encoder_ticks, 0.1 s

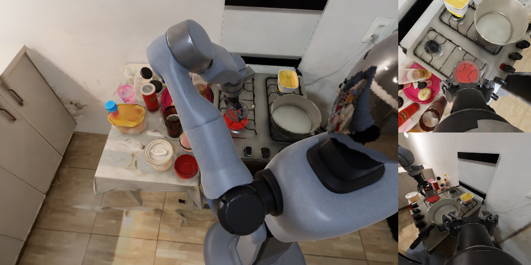R joints -142 47 111 122 54 -32 -49, 303 -458 383, 75 31 -59, 39 -92 1, 102. L joints 124 82 -66 -95 -103 34 21, 442 -17 241, 3 -18 -98, -99 -17 0, 99. Camera -106 342 1113, 49 -18 -85, -33 -94 0
430,2584,3308,3433,2657,1688,1491,102,3460,2981,1301,962,877,2433,2289,99

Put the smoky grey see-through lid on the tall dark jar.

430,2584,3308,3433,2657,1688,1491,102,3460,2978,1302,963,877,2436,2291,94
